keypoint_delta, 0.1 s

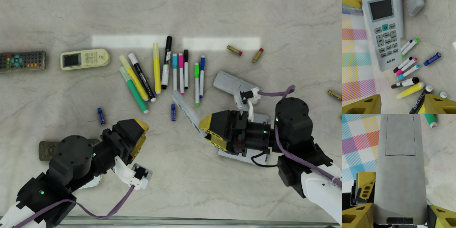R 67 719 107, -94 28 17, 23 94 -26, 44. L -72 714 101, 72 46 53, -23 87 -44, 36. Camera 847, -1 98 20, 100 1 0

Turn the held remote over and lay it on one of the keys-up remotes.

R500481514500481489483462486 L506489503532426527503424506
